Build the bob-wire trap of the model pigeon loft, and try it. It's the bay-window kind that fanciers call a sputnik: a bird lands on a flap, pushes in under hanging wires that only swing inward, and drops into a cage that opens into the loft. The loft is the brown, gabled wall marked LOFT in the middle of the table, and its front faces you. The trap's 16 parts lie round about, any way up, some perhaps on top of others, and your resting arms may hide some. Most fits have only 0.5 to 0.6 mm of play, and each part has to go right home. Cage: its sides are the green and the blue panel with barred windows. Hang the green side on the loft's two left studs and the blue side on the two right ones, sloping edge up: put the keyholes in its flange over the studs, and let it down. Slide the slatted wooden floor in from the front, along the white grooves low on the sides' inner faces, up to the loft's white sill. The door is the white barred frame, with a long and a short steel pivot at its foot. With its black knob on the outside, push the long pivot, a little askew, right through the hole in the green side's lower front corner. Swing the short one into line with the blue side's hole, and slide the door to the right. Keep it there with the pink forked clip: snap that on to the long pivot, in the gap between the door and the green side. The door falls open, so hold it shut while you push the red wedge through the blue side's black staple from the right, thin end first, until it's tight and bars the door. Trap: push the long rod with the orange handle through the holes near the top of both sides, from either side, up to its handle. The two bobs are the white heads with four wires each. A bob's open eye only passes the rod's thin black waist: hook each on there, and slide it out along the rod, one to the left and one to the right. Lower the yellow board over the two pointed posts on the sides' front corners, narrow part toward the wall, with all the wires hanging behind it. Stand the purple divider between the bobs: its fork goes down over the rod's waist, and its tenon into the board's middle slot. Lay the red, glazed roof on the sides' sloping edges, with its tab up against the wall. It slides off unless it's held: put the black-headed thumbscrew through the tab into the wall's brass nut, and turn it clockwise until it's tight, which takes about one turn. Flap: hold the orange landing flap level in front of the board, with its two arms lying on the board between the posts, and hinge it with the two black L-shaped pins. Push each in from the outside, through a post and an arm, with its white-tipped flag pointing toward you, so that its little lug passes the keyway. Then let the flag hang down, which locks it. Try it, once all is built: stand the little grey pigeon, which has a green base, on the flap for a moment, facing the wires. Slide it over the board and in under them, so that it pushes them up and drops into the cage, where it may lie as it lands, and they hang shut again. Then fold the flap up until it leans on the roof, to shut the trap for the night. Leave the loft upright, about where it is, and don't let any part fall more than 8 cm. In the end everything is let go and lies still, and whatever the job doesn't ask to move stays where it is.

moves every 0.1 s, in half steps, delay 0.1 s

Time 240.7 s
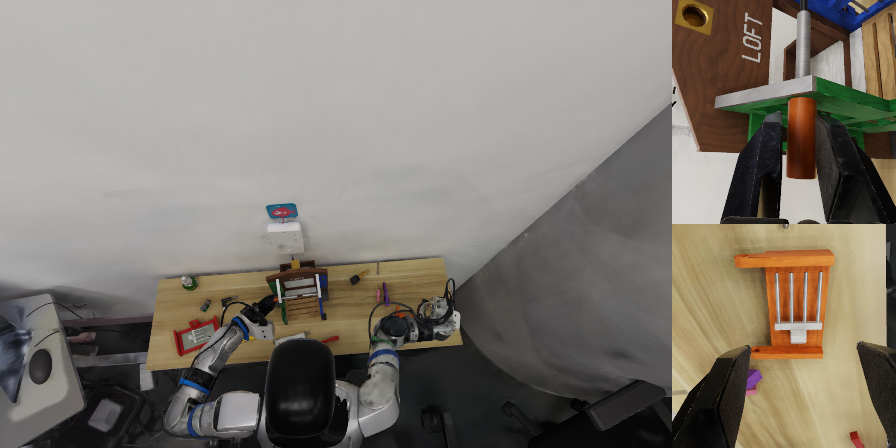C564 R565779304490600503482501402056e536724285 L459754314558537573507587450014e416731240

R497502501
R496502500
hold
hold
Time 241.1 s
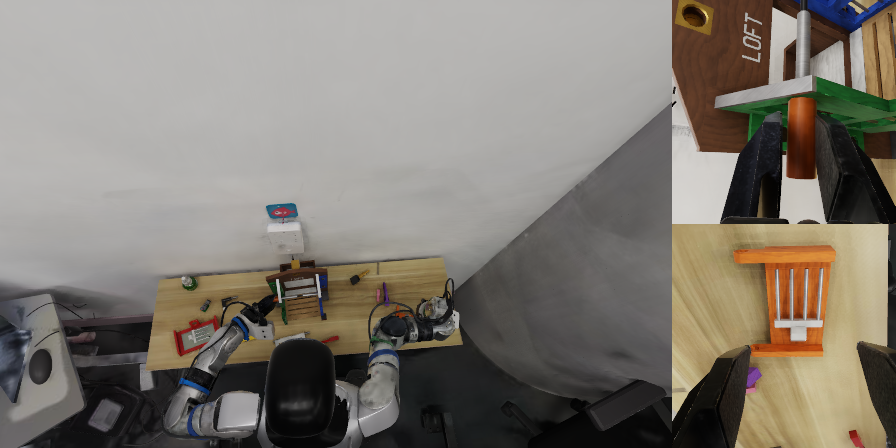C564 R565779304490599503482501402056e536725285 L459754314558537573507587450014e416731240

hold
R498524499496500503500
R497542501
R500538500
R503532499496498500500
